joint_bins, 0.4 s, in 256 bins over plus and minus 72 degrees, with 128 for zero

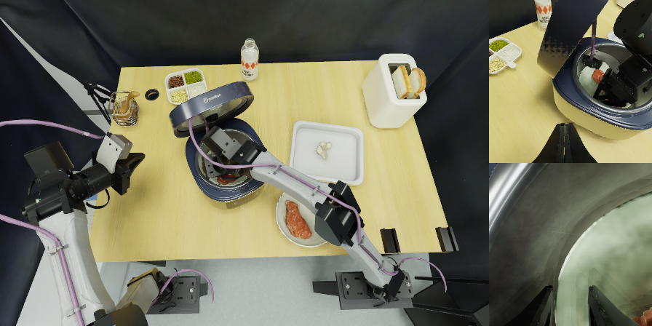R joints 51 140 127 -44 -9 37, 356 175 121, 21 52 -83, 35 -83 -43, 25. L joints 26 71 73 -59 52 49, 304 318 324, 66 -55 -51, -64 -77 1, 0. Camera 17 57 939, 40 1 -92, -2 -100 -2

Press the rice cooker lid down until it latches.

127 122 128 125 126 120 72 128 128 128 128 128 128 0
